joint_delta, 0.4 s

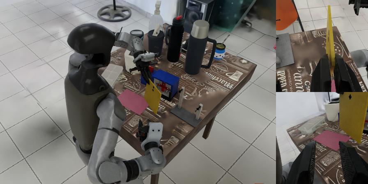R joints 50 -48 -22 -26 62 -11 73, 111 -158 157, 46 89 -2, 86 -45 -25, 27. L joints -91 59 -65 -8 -71 34 -52, 239 -32 198, -19 -82 -55, -98 16 10, 4. Camera -240 -574 864, 43 56 -71, 79 -61 0

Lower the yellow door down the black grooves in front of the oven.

R507484520486483493478501 L523538508511505482520496
